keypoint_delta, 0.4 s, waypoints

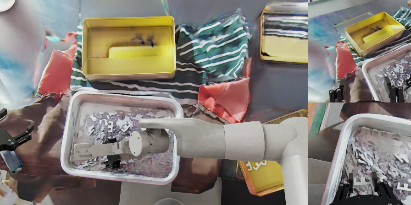R -148 948 34, -55 83 -10, -16 1 99, 34. L -328 724 105, 39 56 73, 89 -1 -46, 71. Camera 1000, 0 98 21, 100 0 0

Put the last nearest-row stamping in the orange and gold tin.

R500486500499501505500500496
